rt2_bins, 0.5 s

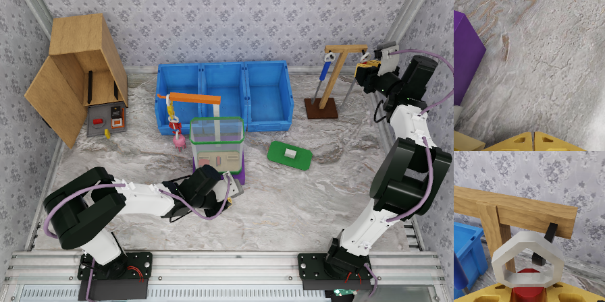R 514 -399 265, 89 37 -26, 38 -93 0, 16. L 191 -7 28, 24 -61 -75, -93 -37 0, 0. Camera -153 -5 943, 49 0 -87, 0 -100 0

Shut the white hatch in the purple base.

0 138 129 123 124 135 103 255 128 128 128 128 128 128 255
